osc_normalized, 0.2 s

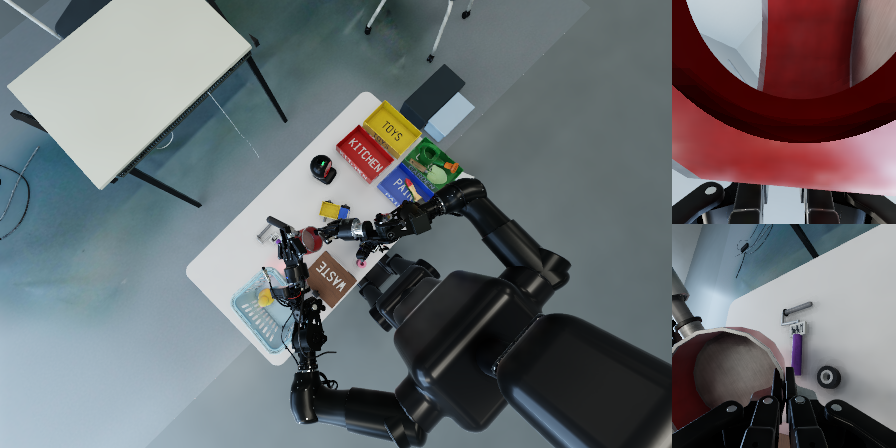R 469 77 212, 57 60 -56, 10 -73 -67, 5. L 535 147 303, 87 -49 7, 39 59 -71, 23. Camera 385 66 1047, 7 -7 -100, -71 -71 0

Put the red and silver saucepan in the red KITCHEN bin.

[-0.001, 0.003, 0.003, 0.000, 0.000, 0.000, 1.00, -0.021, -0.003, -0.007, 0.031, 0.011, 0.033, 0.99]
